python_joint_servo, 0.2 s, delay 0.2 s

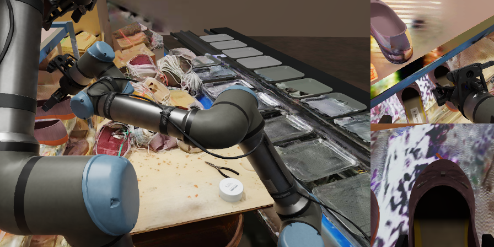R joints -31 -127 -52 -44 103 -11, 532 434 424, 20 74 -64, 97 -26 0, 69. L joints -97 -79 -53 -112 127 -50, 366 290 738, 45 56 -70, 79 -62 0, 88. Camera -417 72 910, 83 -11 -54, -14 -99 0
right.servo_j([-0.543, -2.209, -0.901, -0.771, 1.794, -0.187])
right.gripper.move(0.069)
left.servo_j([-1.693, -1.376, -0.924, -1.953, 2.222, -0.881])
left.gripper.move(0.088)

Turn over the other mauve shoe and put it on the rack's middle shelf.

right.servo_j([-0.542, -2.208, -0.936, -0.737, 1.794, -0.186])
right.gripper.move(0.036)
